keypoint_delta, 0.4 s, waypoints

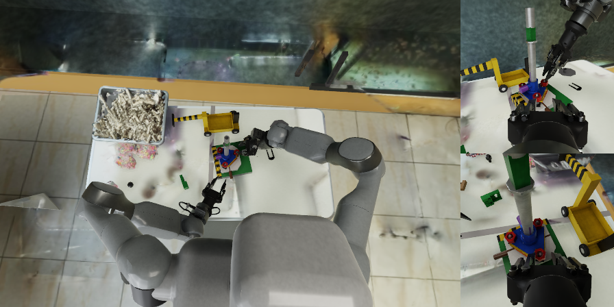R 59 1282 445, -49 86 10, 17 -1 99, 36. L -21 1244 292, 38 43 82, 91 0 -42, 37. Camera 1388, 1 95 31, 100 -1 0

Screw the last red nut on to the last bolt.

R496512483493499515514501519 L500500500504500498496500502
